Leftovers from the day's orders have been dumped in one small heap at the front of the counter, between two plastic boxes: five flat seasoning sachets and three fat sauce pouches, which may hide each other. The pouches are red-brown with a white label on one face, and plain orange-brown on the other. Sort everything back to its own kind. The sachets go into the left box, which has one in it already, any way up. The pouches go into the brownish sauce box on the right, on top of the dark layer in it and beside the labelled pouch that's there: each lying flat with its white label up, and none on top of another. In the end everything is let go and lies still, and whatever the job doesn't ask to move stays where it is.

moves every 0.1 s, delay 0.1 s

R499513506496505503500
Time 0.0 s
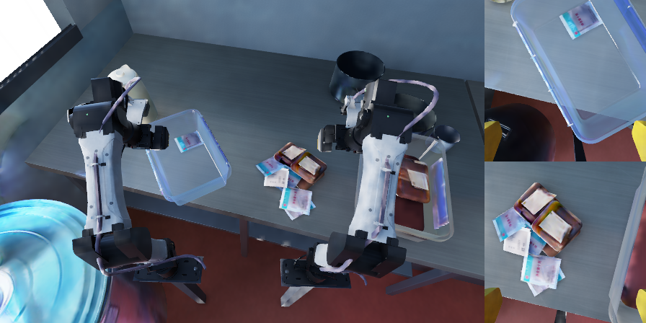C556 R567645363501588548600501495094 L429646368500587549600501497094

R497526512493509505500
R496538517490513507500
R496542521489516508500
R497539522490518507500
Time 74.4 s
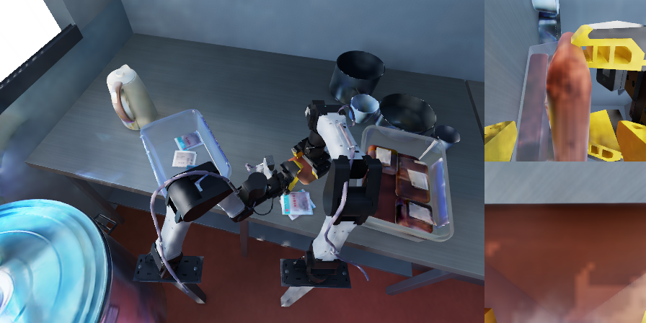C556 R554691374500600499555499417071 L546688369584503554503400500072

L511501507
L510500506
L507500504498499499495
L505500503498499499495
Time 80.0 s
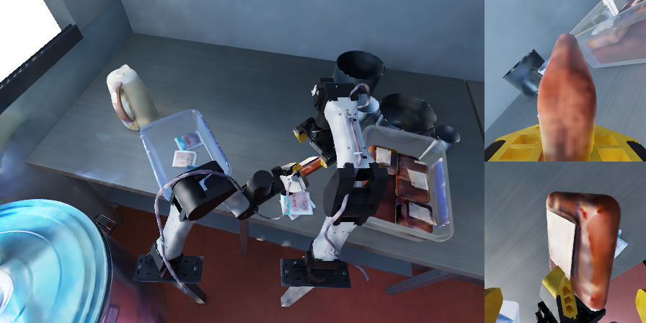C556 R554670375500600505555505417093 L549689371584502555538569439016

L500502499568500544500
L501502499549500532500
L501502499530500520500
L501502499514500510500
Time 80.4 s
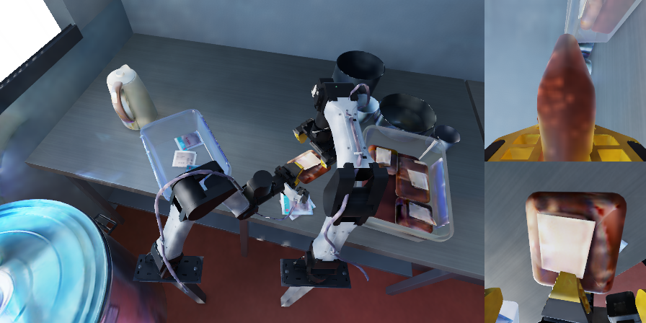C556 R554670374500600505555504417093 L549689371584502555504599490016

L500502499506500505500
L500502499502500503500
L500502499
L500502499
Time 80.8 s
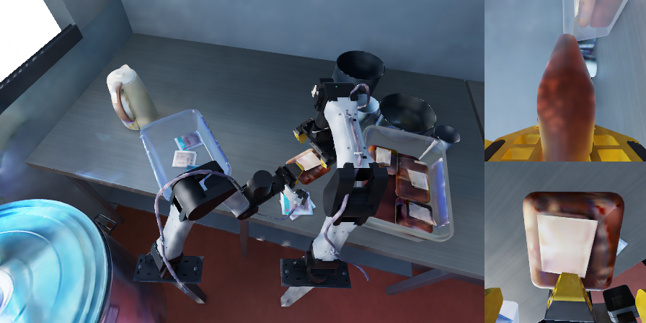C556 R554670374500600505555504417093 L549689371584502555497600500016

L500502499
hold
hold
hold
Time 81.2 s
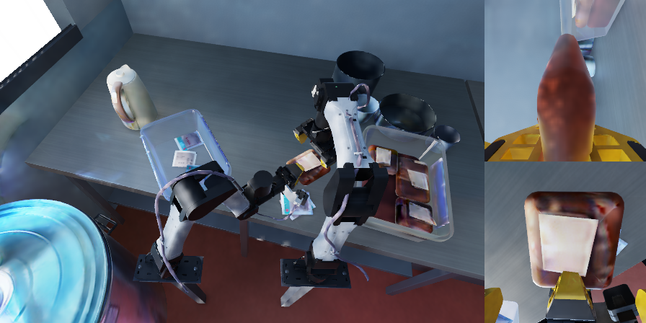C556 R554670374500600505555504417093 L550689371584504555496600499016

hold
hold
hold
hold
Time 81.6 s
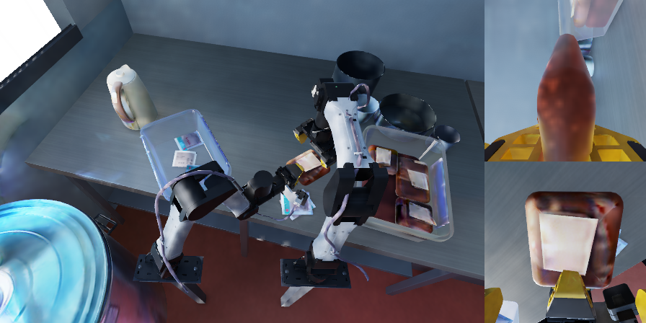C556 R554670374500600505555504417093 L550690371584504555496600499016

R500513500498501501500
R500527499496501502500
R500538500495502504500
R500537503497502504500
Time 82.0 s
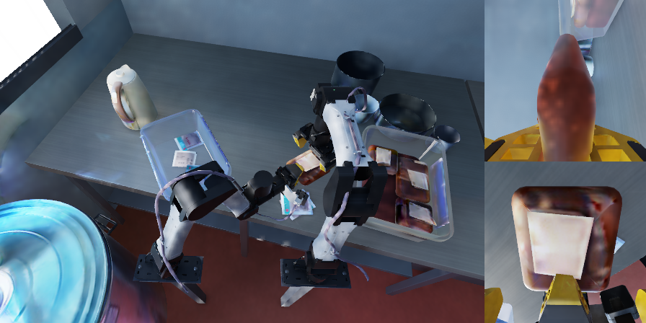C556 R554676372499600500555500417093 L550690371584504555496600498016

R500525507500502503500
R501522509502502502500
R502520509
R502521507
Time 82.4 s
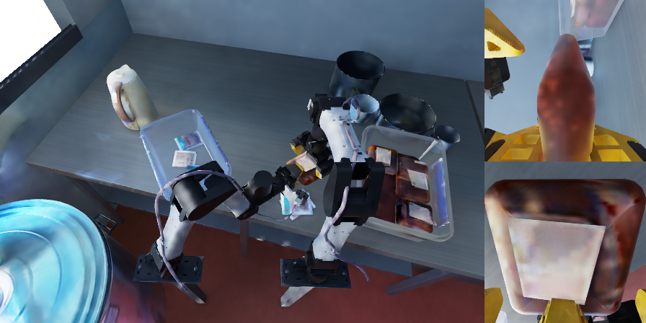C556 R553685372497600497555500416093 L550690371584504555496600498016

R502517507
R503514507
R503509506
R503508505
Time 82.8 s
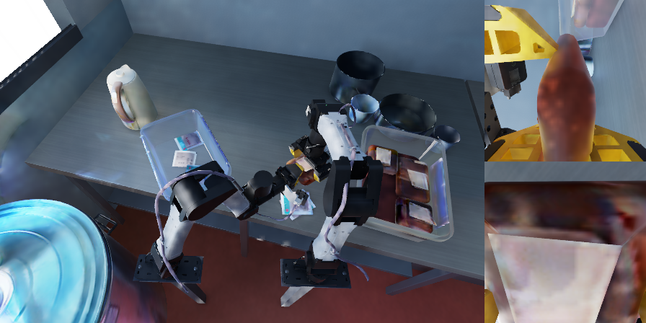C556 R552690372496600498555500416093 L550690371584504555496600498016

R502508504
R502510503
R502511503
R502508504
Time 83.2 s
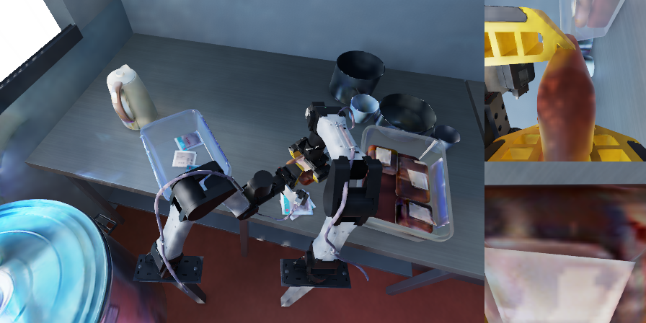C556 R552692373496600498555500416093 L550689371584504555497600498016

R502505504
R502503504
R502502503500501501495
R502502501499501501495
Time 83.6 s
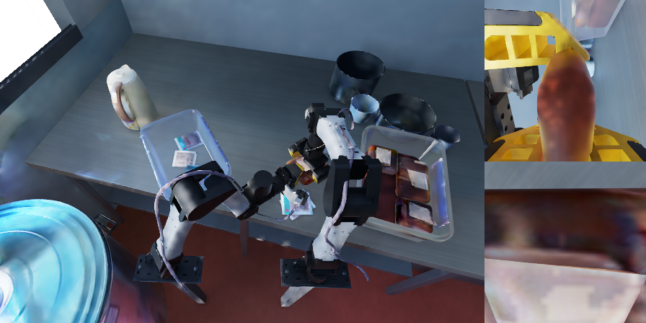C556 R552693373496600499554502416092 L550689371584504555497600498016

R502502501499500500490
R501502500499500500490
R501502501499500500490
R501502501499500500490
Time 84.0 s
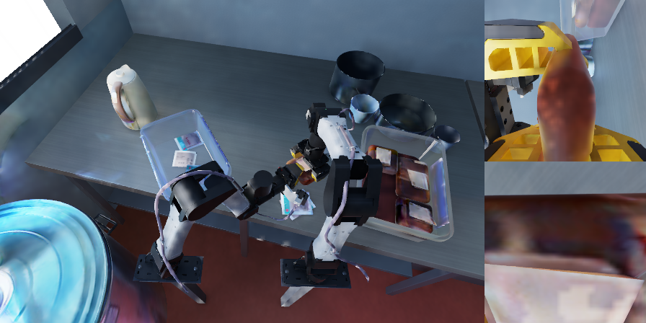C556 R553693373496600499554502416079 L550689371584504555497600498016

R500502500499500500490
R500500501500499500490
R500499501500499500490
R500499501500499500495
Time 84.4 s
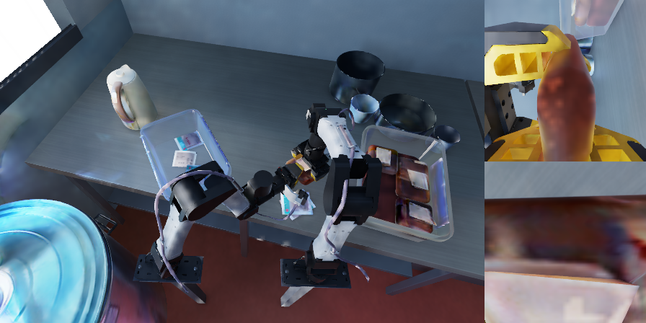C556 R553694373496600498553501415072 L549689371583504555497600498016

R500499501500500500495 L501500499500501500540
R500499501500500500495 L500500500500501500540
R500498501501500500505 L500503500500500501534
R500496501 L501511500498500503511
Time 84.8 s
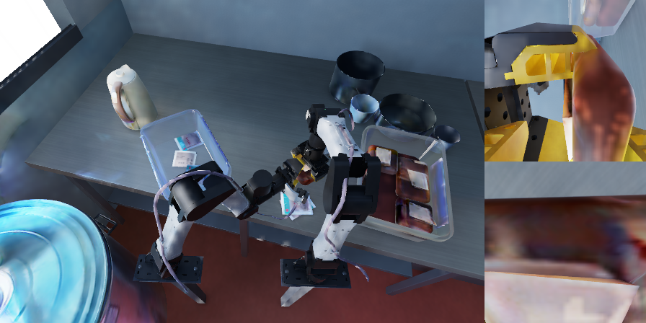C556 R553695373496600497553500415071 L549686371583500555500600500057

R499497500 L501511500498500503506
R499497499 L501509500
R512489503501498500500 L489508493
R525482506502497499500 L477507485
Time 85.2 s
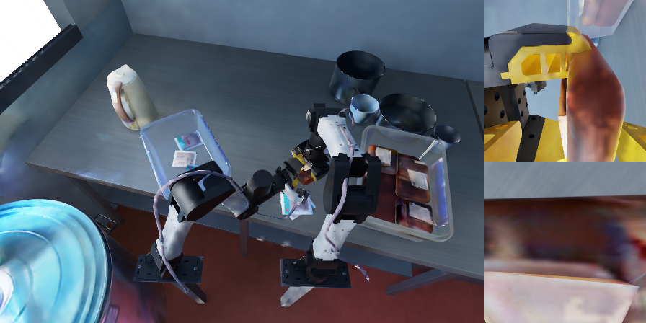C556 R553694374496600498553500415071 L549687371583501555499600499065

R523482506502497499500 L477506485
R525481499501495499500 L478498486
R525481489499491498500 L481492488
R528475484499489498500 L477495485
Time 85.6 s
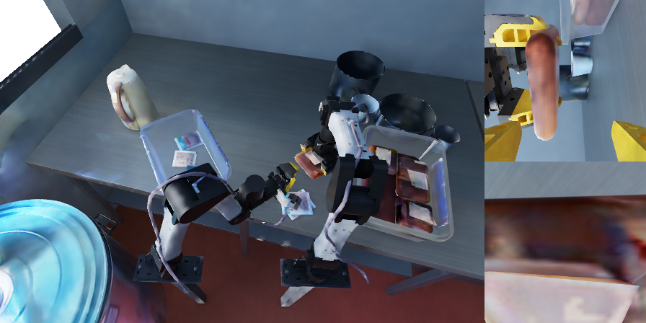C556 R561688376496600502554504416071 L542689367583504555497600498065

R524477487500490497500 L482497489
R525474486502489497500 L488498490497500501500
R528472484503487496500 L491500490494500503500
R529470484504487496500 L491502490491500504500
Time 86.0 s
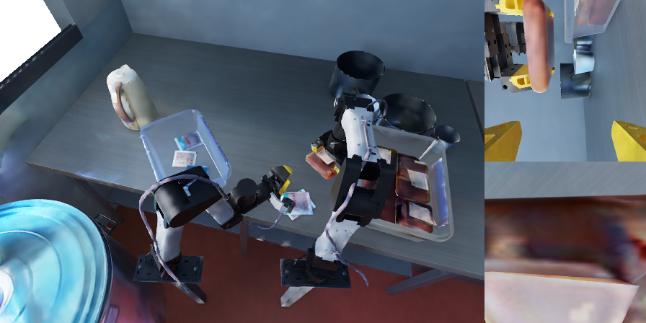C556 R569683373496600501561503420071 L537686363583503555498600498065

R535473482503485496500 L497508491484500508500
R536478481502483496500 L502515493478499512500
R526485485501485496500 L504520495480499512500
R528490484501484496500 L506519496477497513500
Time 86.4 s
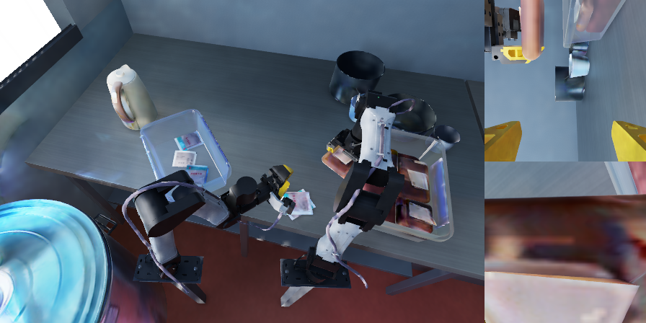C556 R581677369498600504568504427071 L537683359584510553496599489065

R531492484501483496500 L506522497474496516500
R536492483502481496500 L507521496471494517500
R541492482502481495500 L506518495471493517500
R541493484502479495500 L502524494470492519500
